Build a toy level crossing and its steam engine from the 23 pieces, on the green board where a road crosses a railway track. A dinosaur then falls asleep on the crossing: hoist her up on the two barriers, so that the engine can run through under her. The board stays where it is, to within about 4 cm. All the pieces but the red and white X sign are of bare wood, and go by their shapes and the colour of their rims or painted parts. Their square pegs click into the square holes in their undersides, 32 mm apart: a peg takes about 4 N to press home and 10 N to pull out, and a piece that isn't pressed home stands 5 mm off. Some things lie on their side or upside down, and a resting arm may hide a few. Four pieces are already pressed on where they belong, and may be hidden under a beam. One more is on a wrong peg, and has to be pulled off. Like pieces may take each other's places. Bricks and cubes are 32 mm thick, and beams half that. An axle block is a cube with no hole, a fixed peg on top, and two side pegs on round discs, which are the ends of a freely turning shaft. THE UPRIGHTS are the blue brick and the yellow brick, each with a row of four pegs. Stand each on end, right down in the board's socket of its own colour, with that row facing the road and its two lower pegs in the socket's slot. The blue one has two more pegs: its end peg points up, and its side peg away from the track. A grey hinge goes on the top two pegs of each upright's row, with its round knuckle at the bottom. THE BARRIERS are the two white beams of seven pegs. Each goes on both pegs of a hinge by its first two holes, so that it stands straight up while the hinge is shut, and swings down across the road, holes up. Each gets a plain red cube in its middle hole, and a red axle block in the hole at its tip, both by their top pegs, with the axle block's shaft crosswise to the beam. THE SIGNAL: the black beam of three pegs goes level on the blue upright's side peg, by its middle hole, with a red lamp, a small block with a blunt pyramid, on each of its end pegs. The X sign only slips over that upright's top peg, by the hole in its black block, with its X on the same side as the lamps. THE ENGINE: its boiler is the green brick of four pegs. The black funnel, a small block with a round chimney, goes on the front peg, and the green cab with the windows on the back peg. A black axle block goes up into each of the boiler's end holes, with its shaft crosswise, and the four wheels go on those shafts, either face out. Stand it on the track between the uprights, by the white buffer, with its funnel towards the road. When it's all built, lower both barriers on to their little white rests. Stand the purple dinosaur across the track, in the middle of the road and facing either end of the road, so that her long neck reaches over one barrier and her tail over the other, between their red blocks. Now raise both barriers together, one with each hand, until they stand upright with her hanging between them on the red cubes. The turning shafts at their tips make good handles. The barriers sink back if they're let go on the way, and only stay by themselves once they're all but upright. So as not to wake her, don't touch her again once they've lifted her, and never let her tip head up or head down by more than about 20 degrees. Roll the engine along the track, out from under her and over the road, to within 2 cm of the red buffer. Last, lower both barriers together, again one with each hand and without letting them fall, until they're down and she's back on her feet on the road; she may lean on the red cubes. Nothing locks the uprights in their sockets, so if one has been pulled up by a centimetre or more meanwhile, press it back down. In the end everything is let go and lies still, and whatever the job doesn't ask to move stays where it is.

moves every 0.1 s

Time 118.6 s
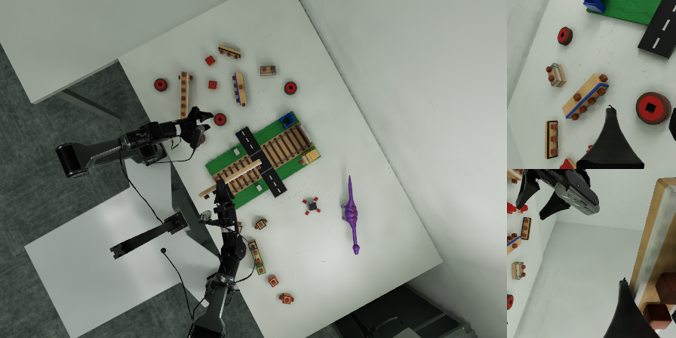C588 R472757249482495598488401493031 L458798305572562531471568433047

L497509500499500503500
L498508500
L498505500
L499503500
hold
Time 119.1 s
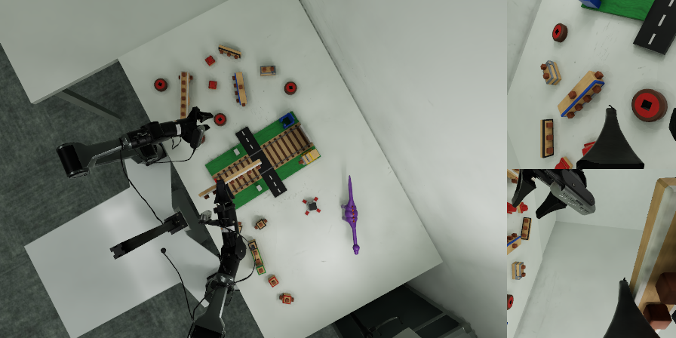C588 R472757249482495598488401493031 L457800305571564531469566432047

hold
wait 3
R510494500501504502490
R519488500501507505490
R533486498501512510490
R543485496500516514490
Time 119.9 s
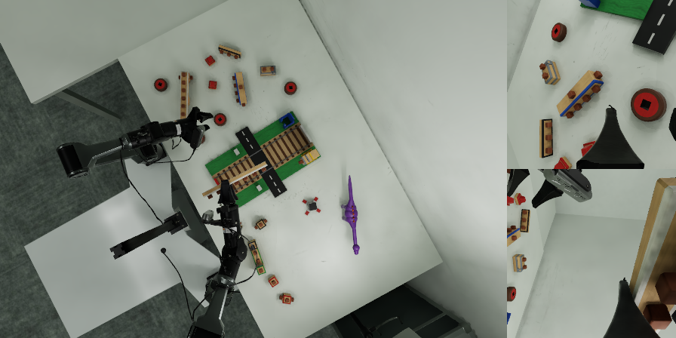C588 R477755249490495599493400494031 L457800305570564530469566432047

R534488497501513511490
R535491495500513513490
R539493493500514514490
R532493493500511512490
R534495491501512513490
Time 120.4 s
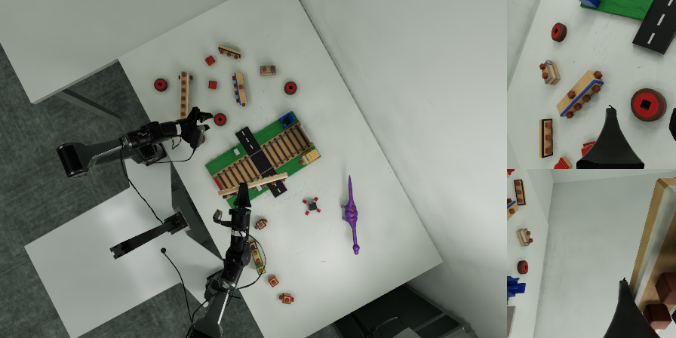C588 R490754247508496600508400496031 L457800305570564530469566432047

R537496488501514515490
R543498485501516518490
R545500482501517519490
R544503480502517520490
R543504478502517520490
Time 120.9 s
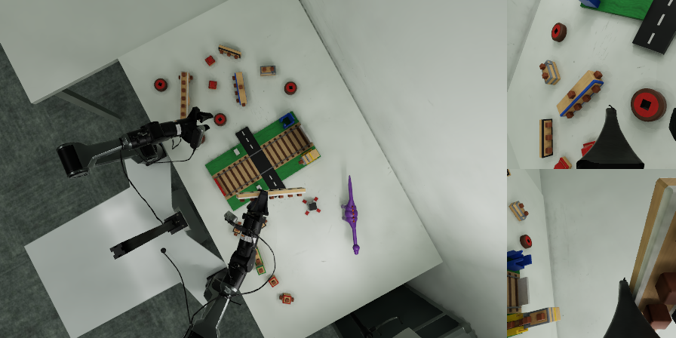C588 R507754241530500595529405491031 L457800305570564530469566432047

R540505477503517520490
R539507475503517520490
R536508474504517520490
R535509473504516520490
R533510472505516520490
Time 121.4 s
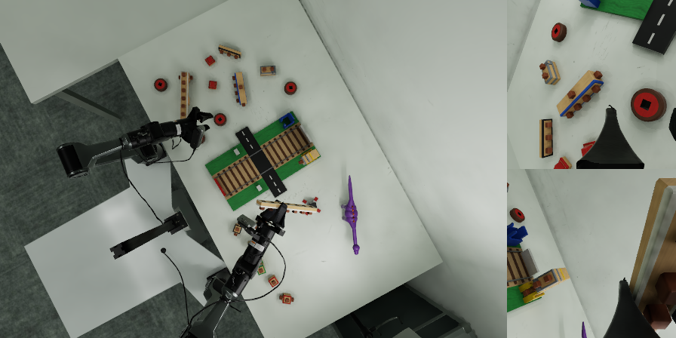C588 R521757232550507586549415478031 L457800305570564530469566432047

R531510471505516520490
R529511470506516520490
R527511469507516519490
R524512469508516519490
R522512469508516519490
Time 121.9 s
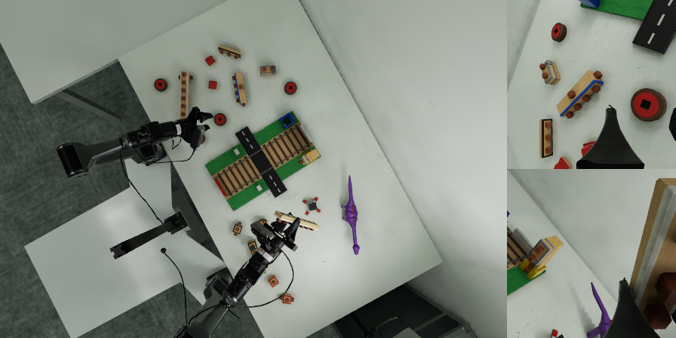C588 R533761220565516574562432460031 L457800305570564530469566432047

R520513469508515519490
R519513469509515519490
R516514470509515519490
R514514470509515518490
R513514470510515518490
